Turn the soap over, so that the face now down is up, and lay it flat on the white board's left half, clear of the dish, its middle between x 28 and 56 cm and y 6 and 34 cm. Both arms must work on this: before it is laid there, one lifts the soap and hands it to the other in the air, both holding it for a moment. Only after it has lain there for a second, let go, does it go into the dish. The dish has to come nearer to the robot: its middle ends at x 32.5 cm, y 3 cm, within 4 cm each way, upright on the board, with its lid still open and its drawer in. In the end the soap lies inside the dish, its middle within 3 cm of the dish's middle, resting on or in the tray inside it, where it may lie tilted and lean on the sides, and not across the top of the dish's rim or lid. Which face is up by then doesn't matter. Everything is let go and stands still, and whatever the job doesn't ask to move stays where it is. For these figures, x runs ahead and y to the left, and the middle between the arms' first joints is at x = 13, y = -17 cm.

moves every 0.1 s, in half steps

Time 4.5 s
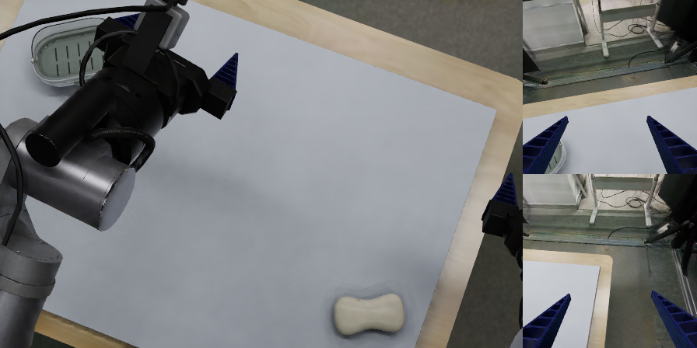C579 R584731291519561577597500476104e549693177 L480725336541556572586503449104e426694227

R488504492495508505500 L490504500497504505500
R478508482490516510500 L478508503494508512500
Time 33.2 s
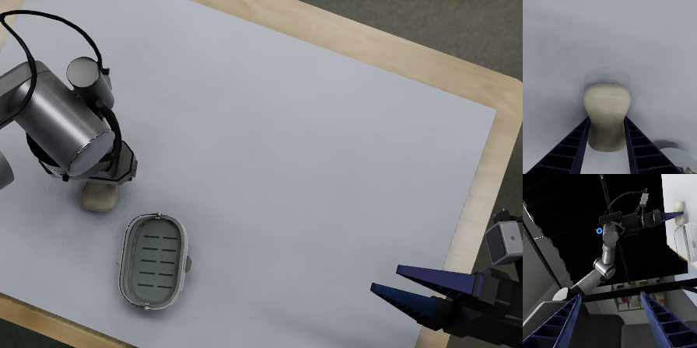C579 R531717263408486536478596482076e581680203 L442779302500600500599500488044e406677261

L500500502
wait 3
L500472500
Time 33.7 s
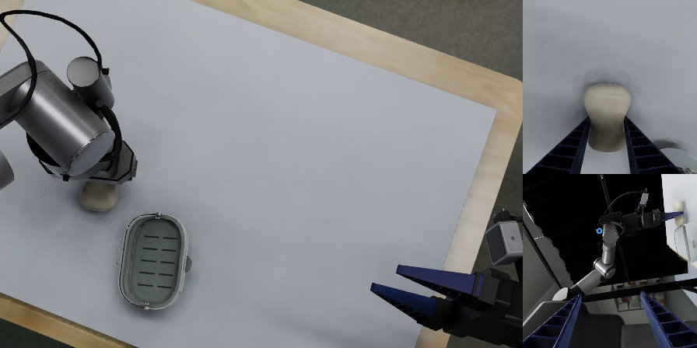C579 R531717263408486536478596482076e581680203 L442778302500600499599500489044e405677261

L500444500
L505410497
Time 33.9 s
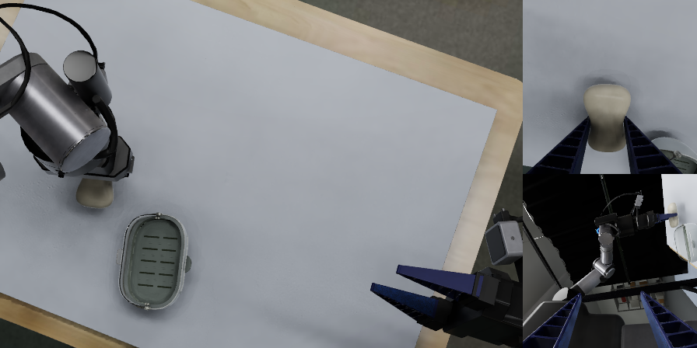C579 R531717263408486536478596482076e581680203 L442771302499600500599500490044e402674262

L512394489501502496490
L528424469500504492490
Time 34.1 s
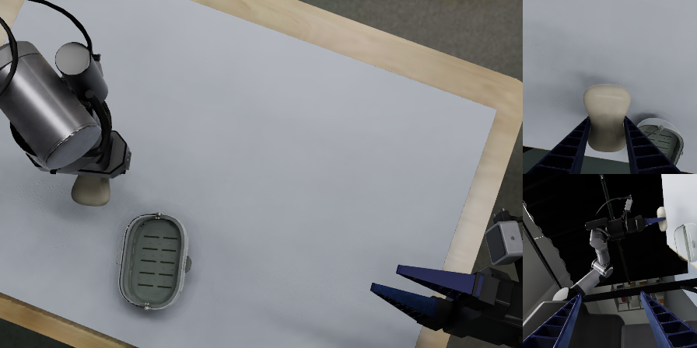C579 R531717263408486536478596482076e581680203 L443762301501600500599499489044e398671261

L540462450500502490490
L545480437497502488490
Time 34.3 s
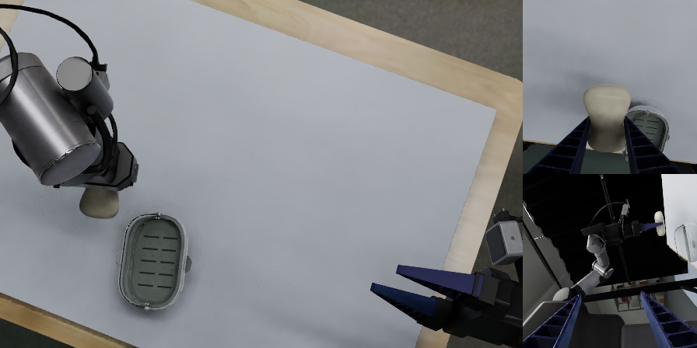C579 R531717263408486536478596482076e581680203 L448759295505600499599495489044e396671259

L525488464498502492490
L525496464500502492490e496512474
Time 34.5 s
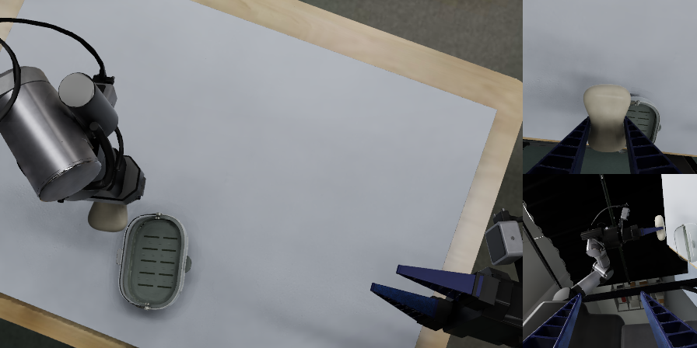C579 R531717263408486536478596482076e581680203 L450758292508600499599492488044e395672257

L536500451500500490490e496518464
L547502434497500488490
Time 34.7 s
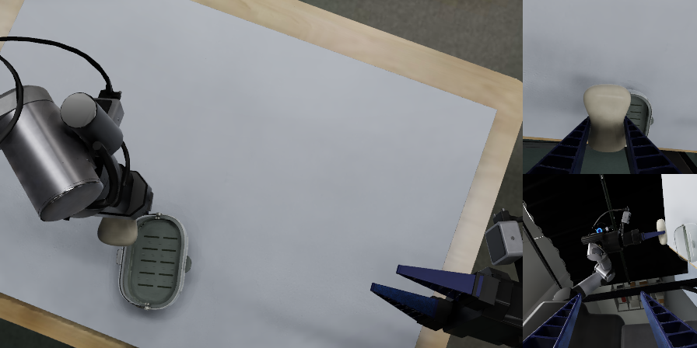C579 R531717263408486536478596482076e581680203 L454758286512599499599488489044e395673253

L544500439499502488490
L543502437497502488490
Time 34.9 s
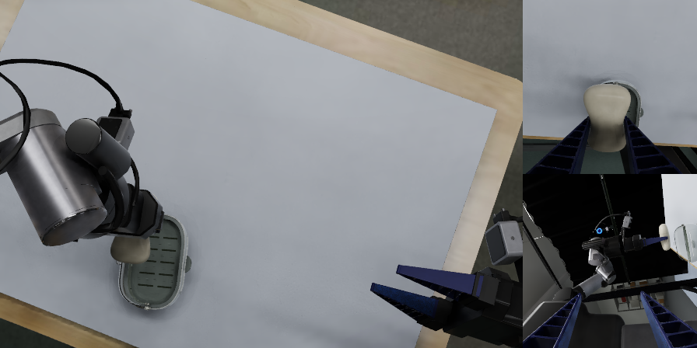C579 R531717263408486536478596482076e581680203 L459758280516599499598484488044e395675250

L534502451498500492490
L525516466499500494490
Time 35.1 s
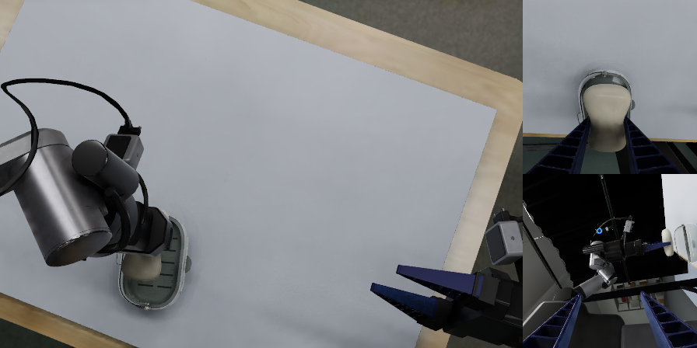C579 R531717263408486536478596482076e581680203 L462759276518598499598482488044e395676248

L519526475499502494490
L513530475
